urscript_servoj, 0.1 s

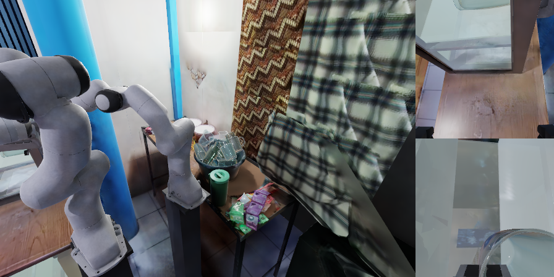R joints 27 49 10 -77 121 142 -7, 669 308 71, 39 91 -12, -4 -12 -99, 4. L joints 13 -29 7 -160 12 154 63, 398 359 135, 35 17 -92, -9 -97 -21, 78. Camera -681 242 590, 63 -61 -47, -69 -72 0
servoj([0.4652, 0.8471, 0.1824, -1.3517, 2.1172, 2.4812, -0.1236]) # right
rq_move(242) # right
servoj([0.2341, -0.5069, 0.1226, -2.7969, 0.2151, 2.6860, 1.0957]) # left
rq_move(0) # left

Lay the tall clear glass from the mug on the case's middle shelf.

servoj([0.4670, 0.8700, 0.1819, -1.3309, 2.1206, 2.4828, -0.1274]) # right
rq_move(255) # right
